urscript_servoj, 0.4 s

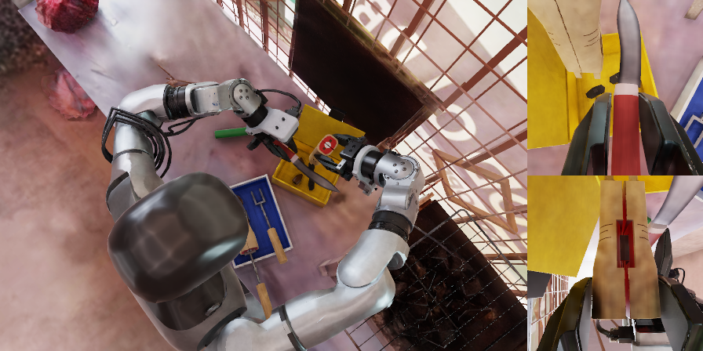R joints -116 -35 121 43 -85 14 -66, 331 33 166, -16 76 -62, -98 -20 0, 42. L joints -51 67 -28 -15 -43 42 -52, 283 77 112, 17 -76 -63, -97 -23 1, 18. Camera 89 -77 867, 16 20 -97, 78 -63 0
servoj([-2.0164, -0.6024, 2.1097, 0.7491, -1.4869, 0.2433, -1.1585]) # right
rq_move(124) # right
servoj([-0.8829, 1.1645, -0.4865, -0.2670, -0.7508, 0.7312, -0.9145]) # left
rq_move(198) # left

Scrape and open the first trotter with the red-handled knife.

servoj([-2.0442, -0.6520, 2.0806, 0.6913, -1.4348, 0.2074, -1.1316]) # right
rq_move(255) # right
servoj([-0.7853, 1.2789, -0.4168, -0.2326, -0.7666, 0.6143, -1.0125]) # left
rq_move(255) # left
